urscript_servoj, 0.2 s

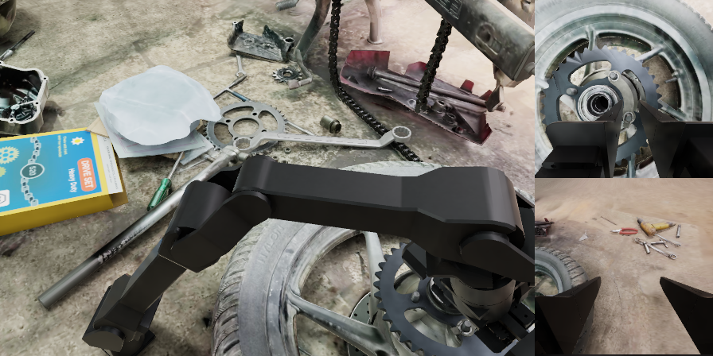R joints 0 70 74 -45 -1 0, 351 -396 274, 75 2 -66, 1 -100 -2, 86. L joints -63 122 123 -74 -15 -41, 254 -2 178, 38 -15 -92, -34 -94 1, 22. Camera -117 22 695, 54 44 -71, 63 -78 -1
servoj([0.0084, 1.2260, 1.2925, -0.7852, -0.0109, 0.0084]) # right
rq_move(0) # right
servoj([-1.1029, 2.1229, 2.1543, -1.2879, -0.2705, -0.7155]) # left
rq_move(189) # left

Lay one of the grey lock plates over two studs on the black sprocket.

servoj([-1.0984, 2.1284, 2.1784, -1.3162, -0.2753, -0.7223]) # left
rq_move(179) # left
